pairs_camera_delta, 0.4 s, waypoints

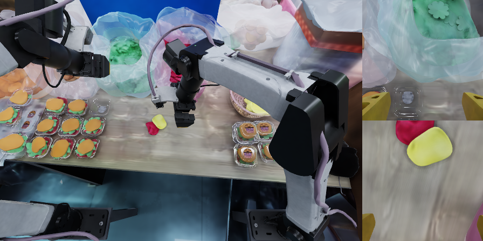R -11 -36 558, -26 47 85, -14 -88 44, 94. L -276 -163 497, 3 -13 99, 100 6 -2, 67. Camera 569, 1 -46 -89

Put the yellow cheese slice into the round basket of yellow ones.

R: position x=-43 y=+7 z=+23 rotation rx=-0.9 ry=-5.7 rz=-11.4 | L: position x=+0 y=+0 z=+0 grip=+1
